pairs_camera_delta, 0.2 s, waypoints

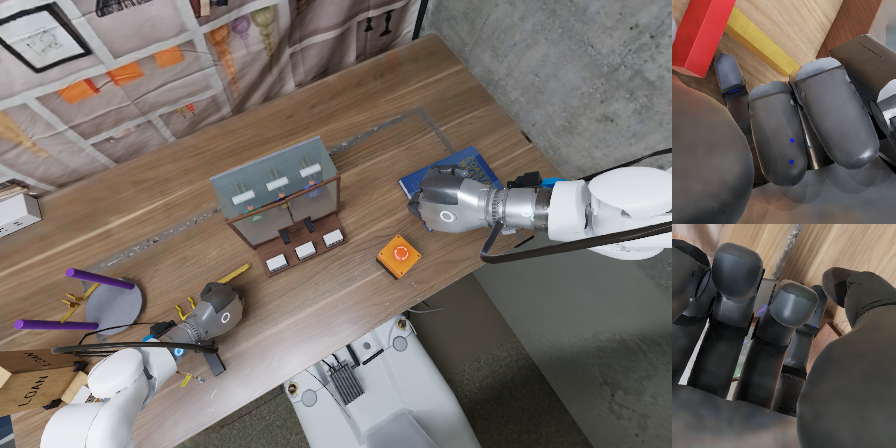R 175 -61 578, 1 -50 87, 100 1 -1, 2, tips -39 -153 232, -40 -162 231, -11 -127 172, 11 -127 167, 23 -134 139. L -279 173 739, -49 -33 80, 80 -55 26, 29, tips -72 145 220, -72 184 221, -32 148 128, -13 151 125, 2 166 111. Camera 776, 0 -33 -94

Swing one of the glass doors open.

R: position x=-31 y=+17 z=+16 rotation rx=+2.5 ry=-1.5 rz=-2.5 grip=+9 thumb thumb_x=-3 thumb_y=+4 thumb_z=+2 index index_x=-1 index_y=-4 index_z=+2 | L: position x=+6 y=-2 z=-23 rotation rx=+0.2 ry=+0.0 rz=+0.1 grip=+3 thumb thumb_x=+0 thumb_y=+0 thumb_z=+0 index index_x=+0 index_y=+0 index_z=+0
